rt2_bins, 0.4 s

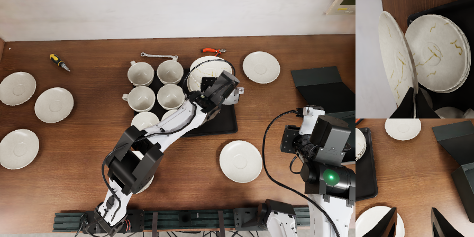R 242 -305 241, 65 -15 -74, -18 -98 4, 36. L 448 -88 137, 72 -10 -69, -69 4 -72, 3. Camera 31 24 920, 35 1 -94, -2 -100 -1

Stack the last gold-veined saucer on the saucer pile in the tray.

0 128 128 128 128 128 128 159 129 128 109 133 132 128 255
